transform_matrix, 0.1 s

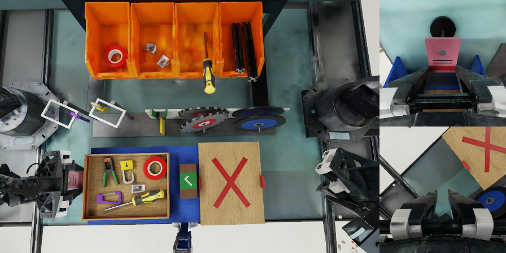R -209 -285 241, -20 17 -96, 66 76 0, 20. L -190 276 70, 0 -31 -95, 100 1 0, 43. Camera -147 -6 682, 16 -2 -99, -2 -100 2
right matrix: -0.729 0.656 -0.198 -0.209 0.632 0.755 0.174 -0.285 0.264 0.001 -0.965 0.241; gripper: 0.020
left matrix: -0.008 1.000 0.001 -0.190 0.951 0.008 -0.311 0.276 -0.311 -0.002 -0.951 0.070; gripper: 0.043

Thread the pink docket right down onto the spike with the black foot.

right matrix: -0.728 0.656 -0.199 -0.209 0.633 0.754 0.174 -0.285 0.264 0.001 -0.964 0.241
left matrix: -0.015 1.000 0.003 -0.190 0.951 0.015 -0.308 0.276 -0.308 -0.001 -0.951 0.069; gripper: 0.000
